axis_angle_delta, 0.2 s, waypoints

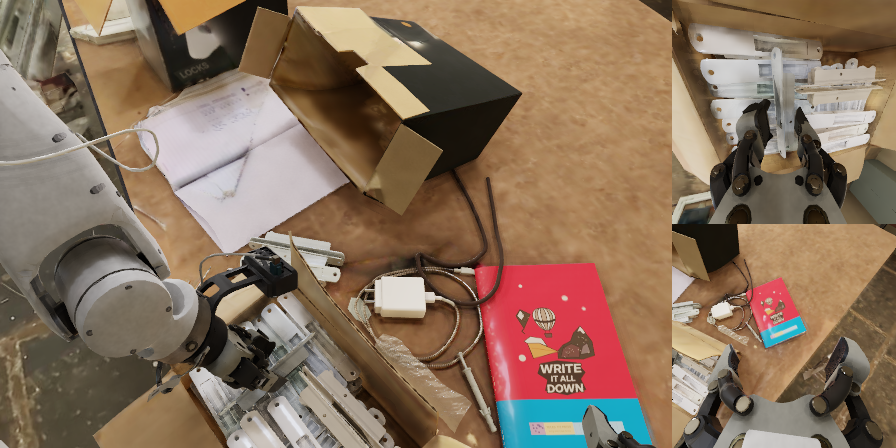R 458 -338 260, 79 22 -57, 29 -96 2, 121. L 332 15 75, 33 -34 -88, -16 -94 31, 30. Camera 196 -203 714, 46 37 -81, 63 -78 0

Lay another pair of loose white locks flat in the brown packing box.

left position: -0.5 0.4 1.1; rotation: -0.68 -0.60 -0.42 0.1; gripper: 3.2
